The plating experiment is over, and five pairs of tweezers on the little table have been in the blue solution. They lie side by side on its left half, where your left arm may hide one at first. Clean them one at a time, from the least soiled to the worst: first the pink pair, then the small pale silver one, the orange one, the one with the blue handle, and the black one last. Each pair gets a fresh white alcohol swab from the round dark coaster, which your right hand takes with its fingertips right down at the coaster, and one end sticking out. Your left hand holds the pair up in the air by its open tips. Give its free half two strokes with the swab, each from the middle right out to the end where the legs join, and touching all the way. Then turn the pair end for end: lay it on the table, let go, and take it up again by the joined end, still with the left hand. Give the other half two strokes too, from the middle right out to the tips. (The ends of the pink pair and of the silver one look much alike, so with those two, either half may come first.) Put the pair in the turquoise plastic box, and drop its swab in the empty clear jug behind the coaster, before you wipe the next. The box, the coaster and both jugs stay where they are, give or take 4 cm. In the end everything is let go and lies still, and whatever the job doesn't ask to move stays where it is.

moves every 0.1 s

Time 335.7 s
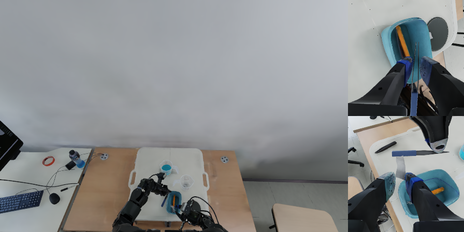C546 R505766324417535545548501588011e579724264 L499777349557581511579450465009e446732295

R527500525 L484522499504495512491
R526500525 L487520497502497511491
R515498515 L485523497503496512491
R506498506 L481527499505495515491
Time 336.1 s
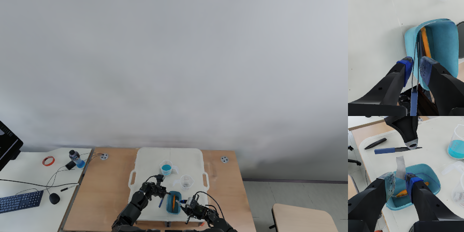C546 R512767331418535545548500588011e581723267 L493785350541589521588466468009e445733293

R502497501 L479530496504495517491
R502497501 L479530497504494517491
R501497501 L481531497504494516491
R501497501 L485530495503495515491
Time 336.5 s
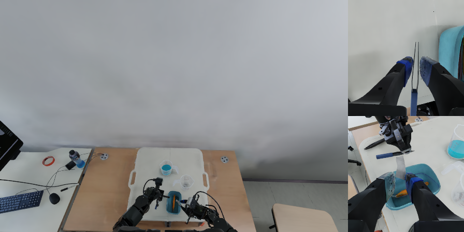C546 R513767331418535545548501588011e581723267 L484795351518593532596491474009e447734291

R501498501 L490521495501497510491
L494518495500499505491
L494518497
Re504496504 L496519495
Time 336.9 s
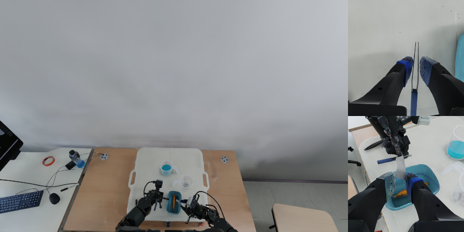C546 R513766331418534545549501587011e581723268 L482802351511593534597497477009e449735291

Re504496505 L497516495499500502491
L497513496
L498511496
L497510497
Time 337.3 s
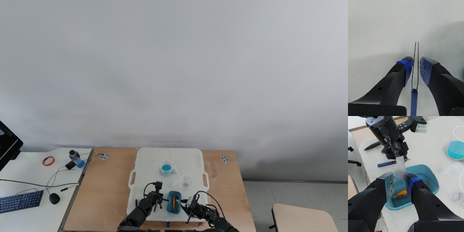C546 R513766331418534545548501588011e582722268 L481806351510594534597498478009e451735291

L498510497499500502491
L498510497
L499507498
L497503500
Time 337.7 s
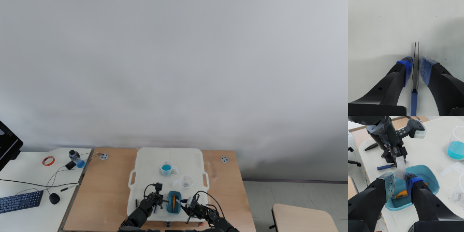C546 R513766331418534545548501588011e582722269 L481809350508594533598499478009e453736291

L498501500
hold
hold
L499501500500501501520
L499501500500501501520
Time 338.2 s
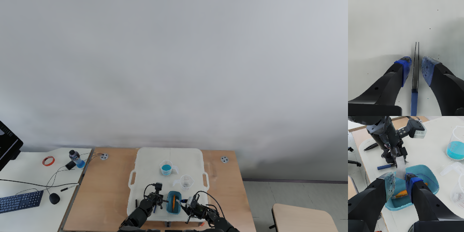C546 R513766331418534545548501587011e582722269 L481809350508594533597500478020e453735291

L500501499500500500514
hold
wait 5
L499493496
L498487492
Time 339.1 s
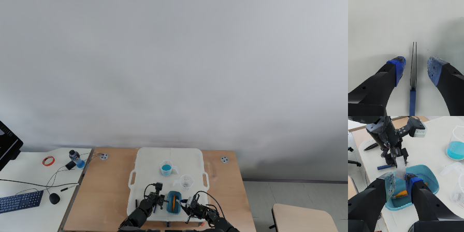C546 R513766331418534545548501587011e582722269 L481807350509594534597499477028e451736290

L495487480
L492489468
L494495475
L496499479
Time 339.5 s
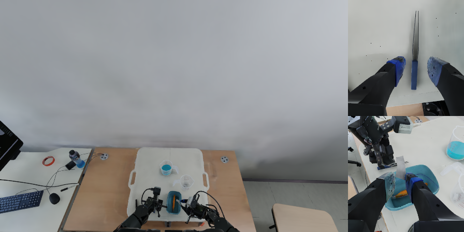C546 R513766331418534545548501587011e582722269 L479804341509594534597499477028e444736283

L494501479
L493503475
L494502482
L497504488
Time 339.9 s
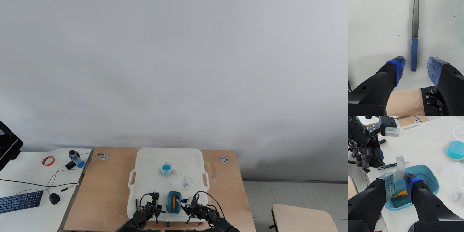C546 R513766331418534545548501587011e582722269 L478804333509594533597499477028e441735277

L497507491
L496508491e503502490
L496507492e503502490
L498505493
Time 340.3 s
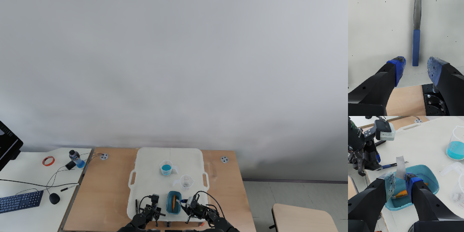C546 R513766331418534545548501587011e582722269 L477807331508594533597500477028e442736275

L498505496
L498507499
L499509499
L499505499
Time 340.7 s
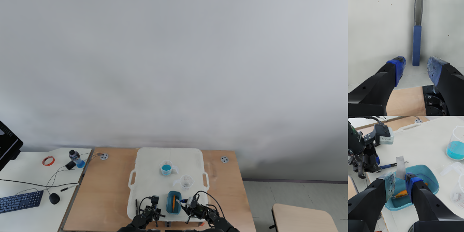C546 R513766331418534545548501587011e582722269 L476809330508594533597500477028e443736274

L499502500
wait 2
L498501499
L498501499
hold
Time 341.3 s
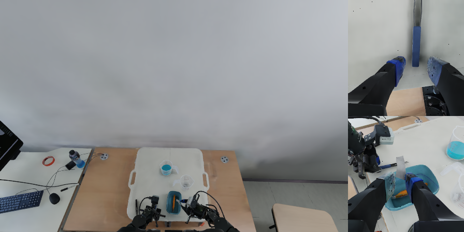C546 R513766331418534545548501587011e582722269 L477809330508594534597499477028e443736274

L499501500500499501472
L499501500500499501472
L498500499500500501486
L499500499499500500491
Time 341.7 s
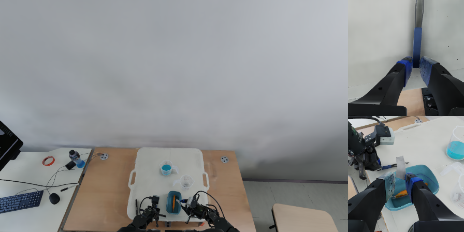C546 R513766331418534545548501587011e582722269 L477809330509594534597499477009e443737274

L499500500500500500491
L499500500500500500491
hold
hold
